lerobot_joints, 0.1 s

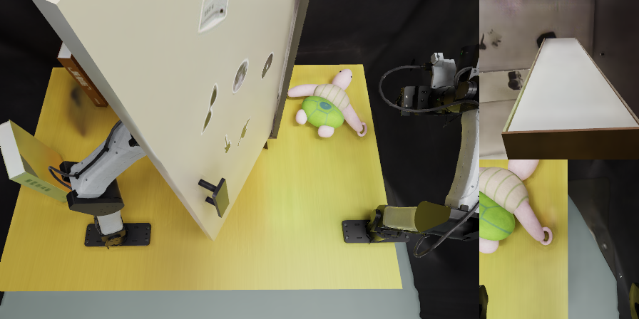R joints -12 77 99 -84 -7 -11, 278 -440 306, 48 2 -88, 1 -100 -2, 98. L joints -68 108 143 -25 -56 8, 293 54 588, 98 -19 10, -19 -98 1, 35. Camera -154 16 1014, 37 0 -93, -1 -100 -1
{"right_j1.pos": -12.4, "right_j2.pos": 77.4, "right_j3.pos": 99.4, "right_j4.pos": -84.1, "right_j5.pos": -7.1, "right_j6.pos": -10.6, "right_grip.pos": 100, "left_j1.pos": -67.8, "left_j2.pos": 108.2, "left_j3.pos": 143.4, "left_j4.pos": -24.7, "left_j5.pos": -56.0, "left_j6.pos": 8.3, "left_grip.pos": 35}

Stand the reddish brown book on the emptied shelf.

{"right_j1.pos": -12.4, "right_j2.pos": 77.4, "right_j3.pos": 99.4, "right_j4.pos": -84.1, "right_j5.pos": -7.1, "right_j6.pos": -10.6, "right_grip.pos": 100, "left_j1.pos": -65.5, "left_j2.pos": 111.2, "left_j3.pos": 144.8, "left_j4.pos": -23.3, "left_j5.pos": -53.4, "left_j6.pos": 8.2, "left_grip.pos": 0}
